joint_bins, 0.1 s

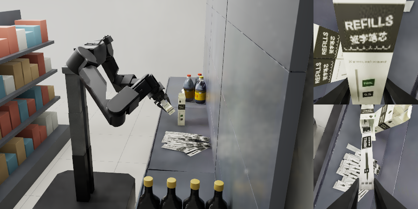R joints -50 36 48 -109 -36 56 60, 410 -75 252, 37 50 -78, 80 26 55, 24. L joints 12 -35 -22 102 -4 -41 -35, 435 195 94, 65 -33 -68, -76 -28 -59, 46. Camera 558 -1766 840, -10 93 -34, 99 10 0

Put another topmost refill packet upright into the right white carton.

128 127 128 128 129 128 128 50 128 128 128 128 128 128 128 106
